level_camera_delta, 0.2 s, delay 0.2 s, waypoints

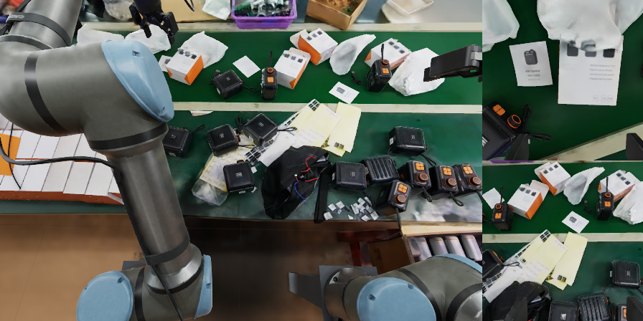R 351 320 293, -1 86 50, 100 2 -2, 88. L -282 581 703, -1 100 -4, 92 -1 -38, 87. Camera 752, -2 92 40, 100 2 0

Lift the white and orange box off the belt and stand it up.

L535571526493506504500
